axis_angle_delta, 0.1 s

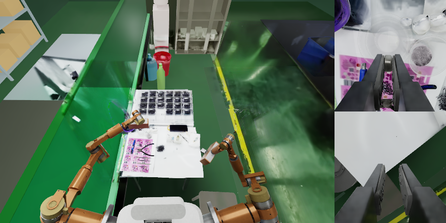R 390 -305 123, 17 20 -96, 76 -65 0, 12. L 651 178 103, 17 2 -99, 4 -100 -1, 6. Camera -77 -18 1234, 63 -2 -78, -3 -100 1

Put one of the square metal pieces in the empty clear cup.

right position: 0.0 0.0 0.0; gripper: 1.1
left position: 0.8 0.7 0.0; rotation: 0.01 -0.29 0.96 2.2; gripper: 0.0
